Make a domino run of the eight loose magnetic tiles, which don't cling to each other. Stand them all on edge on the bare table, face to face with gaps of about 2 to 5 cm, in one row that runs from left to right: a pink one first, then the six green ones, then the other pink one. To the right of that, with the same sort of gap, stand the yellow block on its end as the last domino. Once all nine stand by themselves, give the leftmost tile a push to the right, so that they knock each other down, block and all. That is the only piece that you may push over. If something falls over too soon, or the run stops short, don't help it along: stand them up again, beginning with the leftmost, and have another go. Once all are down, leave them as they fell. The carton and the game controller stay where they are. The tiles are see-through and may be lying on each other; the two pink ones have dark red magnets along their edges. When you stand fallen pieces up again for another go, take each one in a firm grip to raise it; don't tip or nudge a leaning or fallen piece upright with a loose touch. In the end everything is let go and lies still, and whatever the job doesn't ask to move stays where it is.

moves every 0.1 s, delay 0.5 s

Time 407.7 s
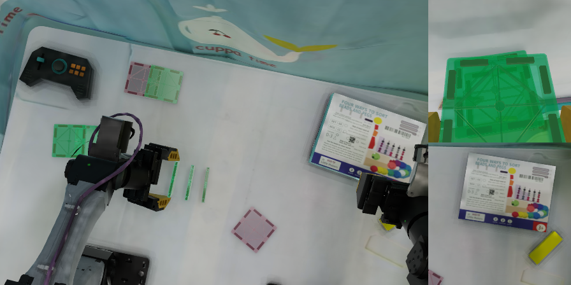C585 R578698250509587548599499484093 L482755253562579494521492598074

L498499498
L498498498
L498498498
L498501497
L499504496501499500490
L499504496
L499505498500499500490
L500504502499499500490
L500507503498499500490
L500509503496500501490
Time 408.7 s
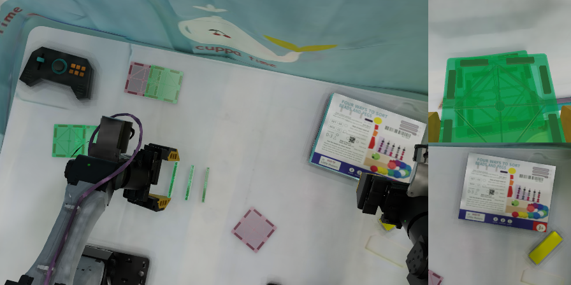C585 R578698250509587548599499484093 L482756252561579493520493598074

L500510503496500501490
L500508503
L501505505499500500490
L501505505499500500490
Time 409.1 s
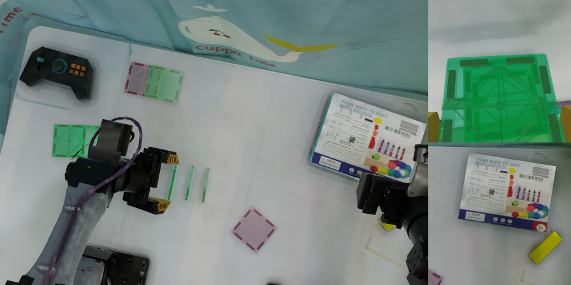C585 R578698250509587548599499484093 L481757251561579492519495598074

L501506504497500500490
L501505504
L500500500
L500500500
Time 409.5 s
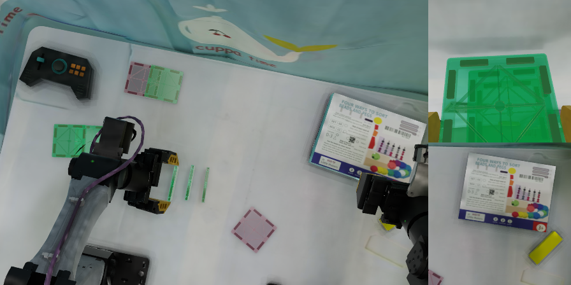C585 R578698250509587548599499484093 L481760250560579488519500598074

hold
hold
L500500500500500500521
L500500500500500500521
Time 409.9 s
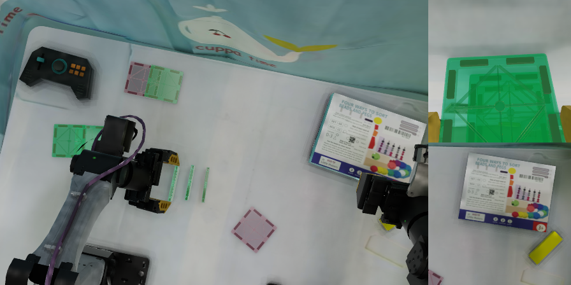C585 R578698250509587548599499484093 L482761250561578486519502598074

L500500500500500500514
hold
hold
hold
L493497501
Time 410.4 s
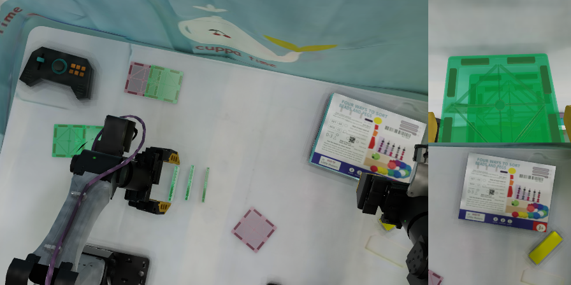C585 R578698250509587548599499484093 L482761250561578486519502598086

L486494503
L480488504
L479482504
L482479503503506502500
L484478500505510504500
L486480500509515508500
L485481501513517512500
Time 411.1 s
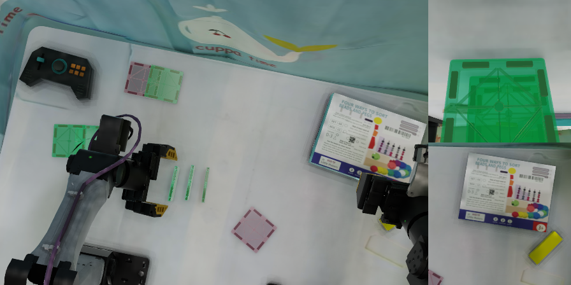C585 R578698250509587548599499484093 L478760251561578488516503599093

L485483504516519515500
L485485507517520516500
L487488509517521517500
L488489511518521517500
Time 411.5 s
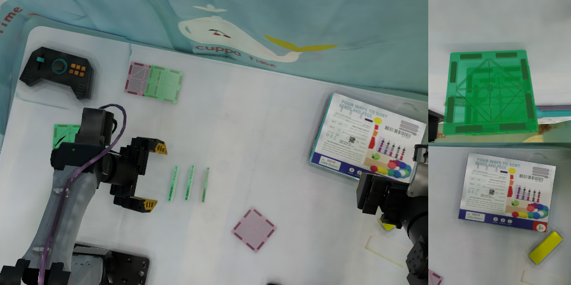C585 R578698250509587548599499484093 L475754254560579488521499598093

L489490514518521517500
L489489517519521517500
L490490520520521518500
L491491522520521518500
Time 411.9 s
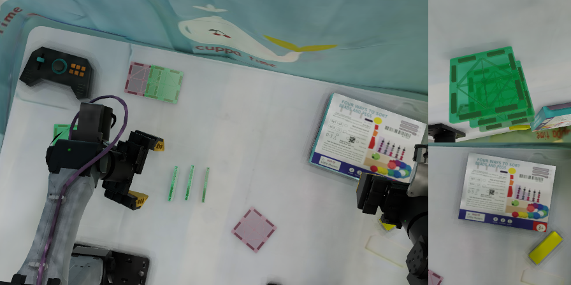C585 R578698250509587548599499484093 L472749257550586493536487593093

L492491525521521518500
L493491530522521517500
L494491534523521517500
L495492537524521517500
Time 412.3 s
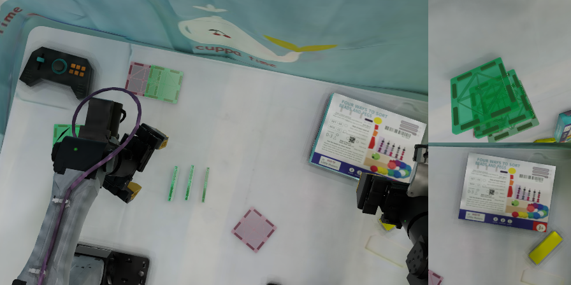C585 R578698250509587548599499484093 L471747260539592497551480583093

L496493539524520517500
L496494540524520517500
L497494542525520517500
L498494543525520517500
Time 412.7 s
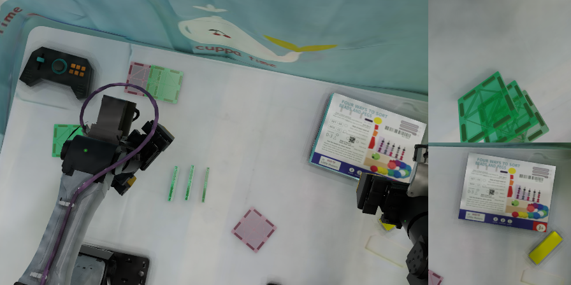C585 R578698250509587548599499484093 L471746264526596506570477567093

L499495543525520517500
L499497542524520518500
L499499540524520518500
L498502538524520519500
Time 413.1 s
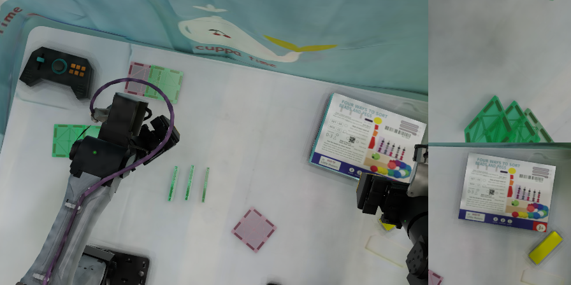C585 R578698250509587548599499484093 L471745270517597518584476549093

L498505536523520519500
L499504537524519518500
L500504537525519518500
L501503537525519518500
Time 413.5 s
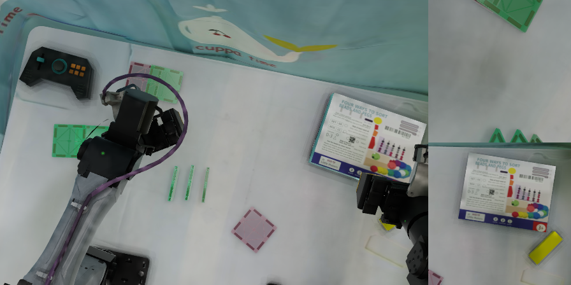C585 R578698250509587548599499484093 L472744279512593534594478528093

L502504537526519517500
L503504537527519517500
L503506535525517515500
L504506534523514513500
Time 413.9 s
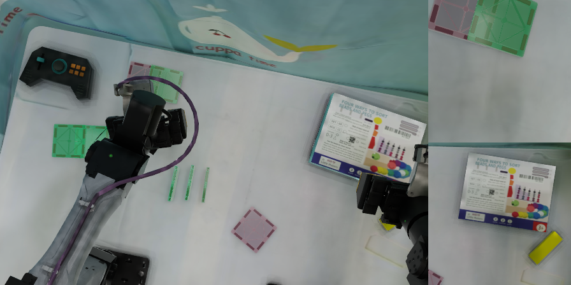C585 R578698250509587548599499484093 L472748284508588546599488507093

L504498531519509510500
L503497528516505507500
L502496526513502505500
L500500522511501504500
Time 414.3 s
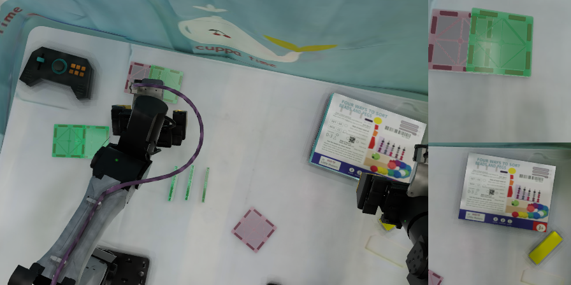C585 R578698250509587548599499484093 L472754288507582557599499489093

L499502518509500504500
L498499516508499504500
L498499516508499503500
L497500516508499503500
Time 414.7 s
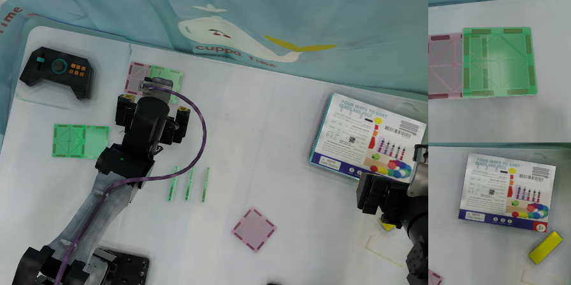C585 R578698250509587548599499484093 L474758293509577564598506479093

L497501516508499504500
L498501515507499504500
L498499514507499504500
L497496513507499503500
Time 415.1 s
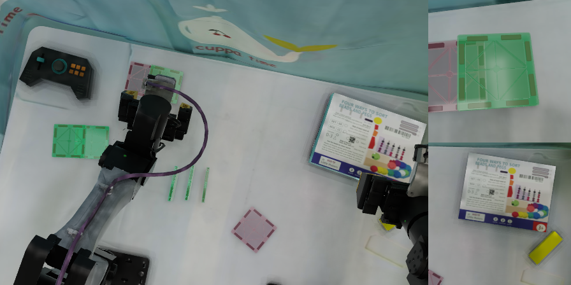C585 R578698250509587548599499484093 L475760295510576565597507478093

L496494513508499503500
L496494512508499503500
L497494511507499503500
L497495510507499504500
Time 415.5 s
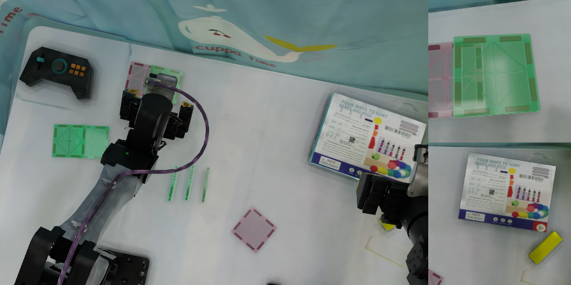C585 R578698250509587548599499484093 L475762296510575565597507477093

L497495511507499503500
L497494511507499503500
L496495511506498504500
L497495510506499504500
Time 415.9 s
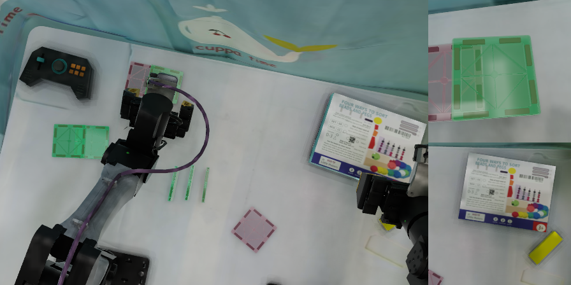C585 R578698250509587548599499484093 L475762296510575566597507477093

L496495511506498504500
L495495511506498504500
L495495511506498504500
L495495511506498504500
L495495511506498504500
L496495511506498504500
L497495510506499503500
L498495508505499502500
L498495507504499501500
L499496505504499501500
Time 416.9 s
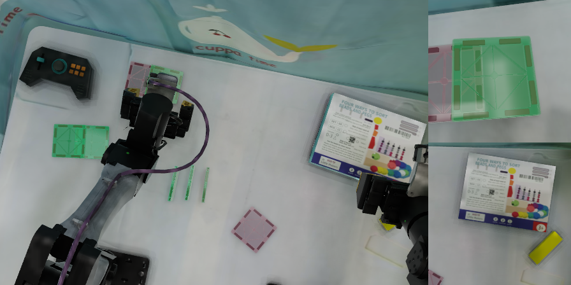C585 R578698250509587548599499484093 L475762297509575566597508478093

L499496505503500501500
L499496505503500501500
L498497504503500501500
L500497504
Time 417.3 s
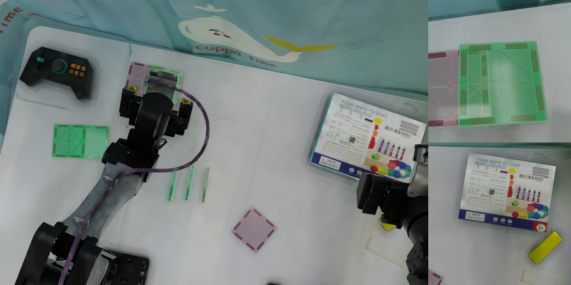C585 R578698250509587548599499484093 L474762298508573568597510479093

L500497504
L500500505
L500503506503499500500
L500503506503499500500
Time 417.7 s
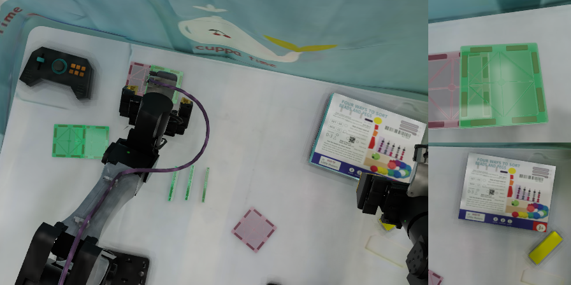C585 R578698250509587548599499484093 L474762298508573568597510478093

L500505506503499500500
L500505507503499500500
L500504506503499500500
L500505506503499500500
L500504507504498500500
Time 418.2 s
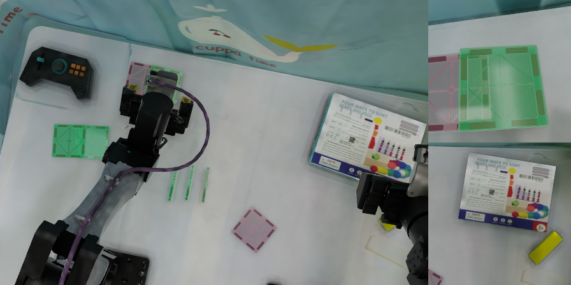C585 R578698250509587548599499484093 L475762299508572568597510478093

L500504506503498500500
L499505506503498500500
L498505507503498500500
L499504506503498500500
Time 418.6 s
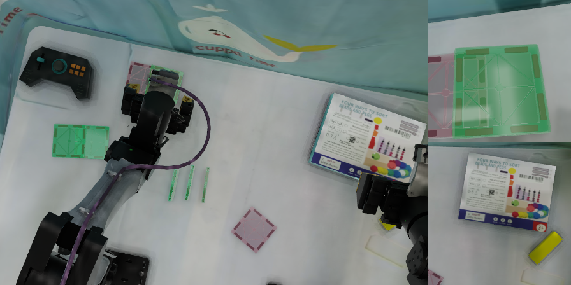C585 R578698250509587548599499484093 L475764300508572569597510478093

L499505506
L498505507503499500500
L498504507503499500500
L498504505
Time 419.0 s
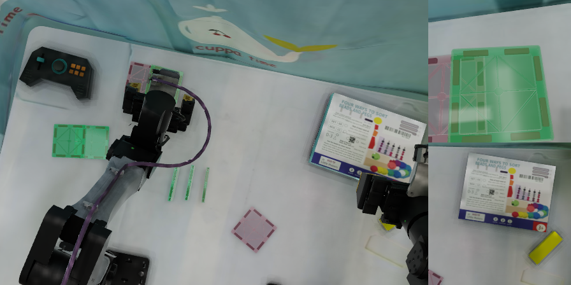C585 R578698250509587548599499484093 L475766301508572569597510479093

L498504504
L498505504
L497506503
L497506503
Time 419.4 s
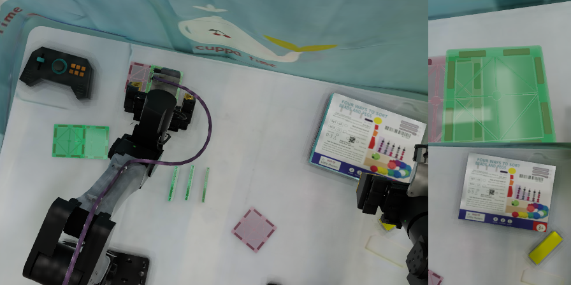C585 R578698250509587548599499484093 L476769302508572569597510479093

L497508502
L496510501
L500500500500500500500
L500500500500500500500
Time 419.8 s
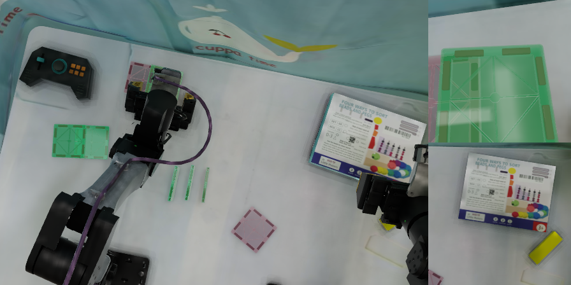C585 R578698250509587548599499484093 L476770302508571570597510479093

hold
hold
L499501499500500500469
L499501499499500500469
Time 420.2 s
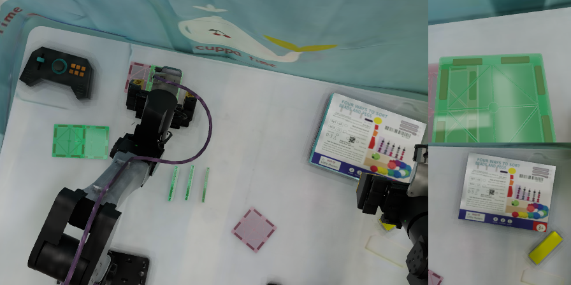C585 R578698250509587548599499484093 L477770303509569572597509479093

L499501499499500500485
L499501499499500500489
L499501499500500500489
L499501499500500500489
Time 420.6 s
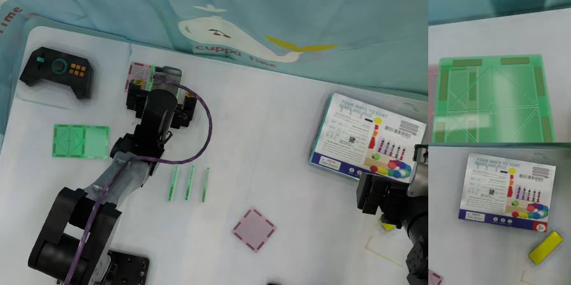C585 R578698250509587548599499484093 L477770304509569572597509479078

L499494498
L499487498
L499481495
L499475493
L499471492498497497490
L499470491497494494490
L499471489492490490490
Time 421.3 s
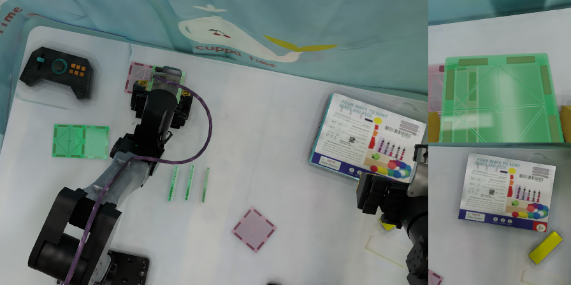C585 R578698250509587548599499484093 L477770303509569572597509479074

L500471488489486486490
L501472484487484483490
L501475479485483482490
L500478474483483481490
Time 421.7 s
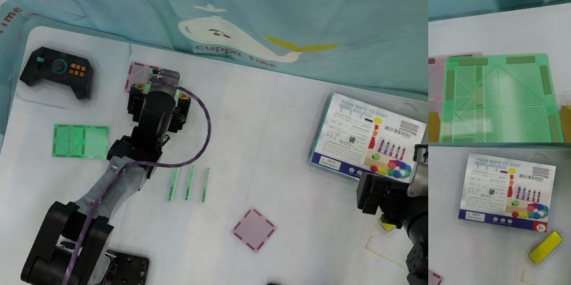C585 R578698250509587548599499484093 L475766300507572569598509480074

L499479473483482481490
L498479472483481481490
L498479471483481481490
L498478469483481480490
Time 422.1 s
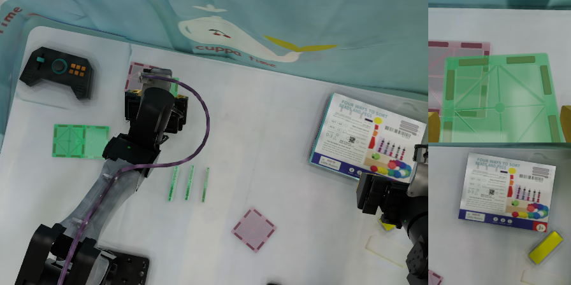C585 R578698250509587548599499484093 L474760297506578562600499491074

L499478468483481480490
L499478467483481480490
L500479467483482481490
L501479467482482481490
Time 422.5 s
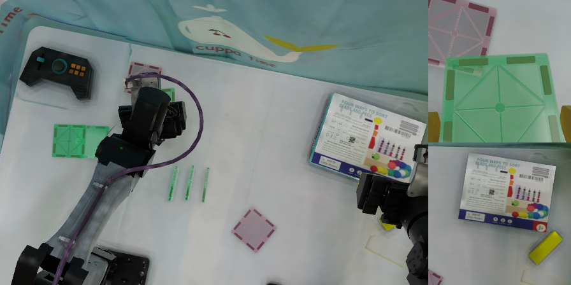C585 R578698250509587548599499484093 L474756289509586550598485509074

L501480467482482480490
L502480467482482480490
L502481467482482480490
L503482467482482480490
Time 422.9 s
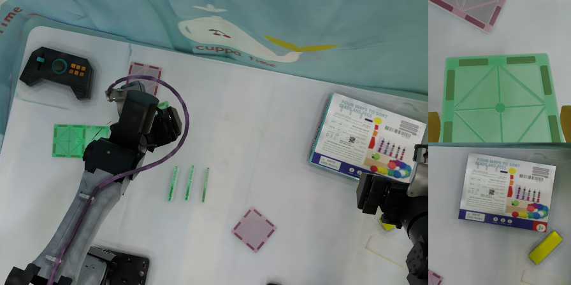C585 R578698250509587548599499484093 L472753279516592536590472533074

L504483468482482480490
L505484468482483480490
L505487468481483480490
L505491468480483480490
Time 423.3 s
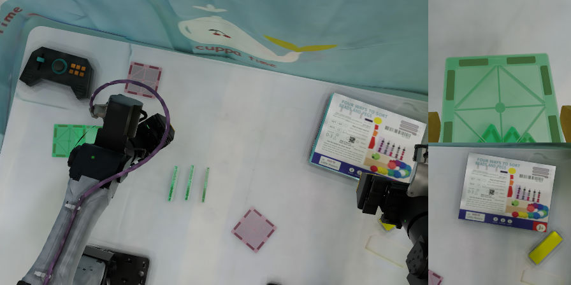C585 R578698250509587548599499484093 L470750272523594525580467551074

L505494467479483480490
L507498468479484480490
L508498470479484480490
L509499474479483480490
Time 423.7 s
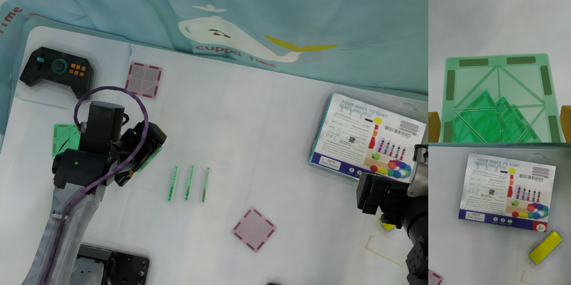C585 R578698250509587548599499484093 L469747265536592516561464570074

L510500477479483479490
L511504480481485481490
L511507483483488483490
L510505487487491487490
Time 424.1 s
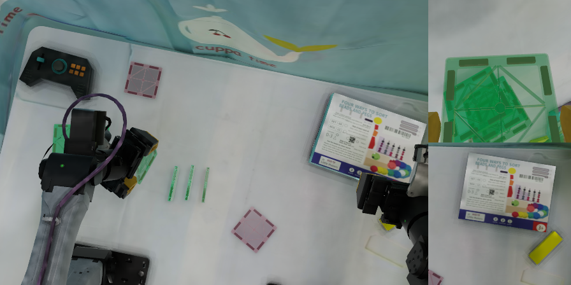C585 R578698250509587548599499484093 L469748259548587508543469585074

L509504493491494490490
L509503496493496492490
L508504496493497493490
L507504495493497494490
